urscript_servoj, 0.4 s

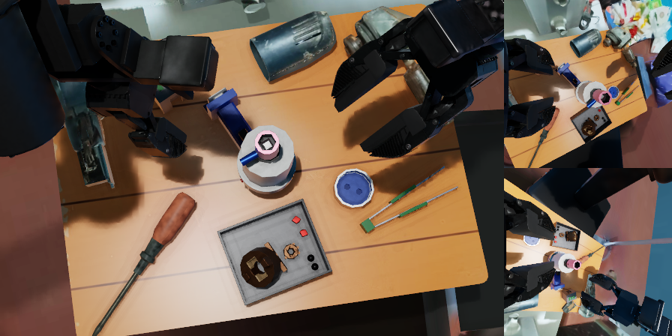R joints -66 -44 72 -87 -24 0 82, 402 -73 240, -40 57 -72, 82 58 1, 43. L joints -75 53 -88 -111 26 44 -52, 419 126 162, -2 -38 -92, -100 8 -1, 45. Camera 192 28 1016, 19 1 -98, 7 -100 0
servoj([-1.1456, -0.7765, 1.2578, -1.5261, -0.4216, -0.0007, 1.4295]) # right
rq_move(123) # right
servoj([-1.3059, 0.9206, -1.5417, -1.9436, 0.4574, 0.7724, -0.8989]) # left
rq_move(116) # left

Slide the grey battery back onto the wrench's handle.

servoj([-1.1453, -0.7758, 1.2577, -1.5244, -0.4217, -0.0009, 1.4304]) # right
rq_move(120) # right
servoj([-1.3656, 0.8000, -1.6659, -1.6112, 0.2316, 0.3428, -1.1302]) # left
rq_move(63) # left
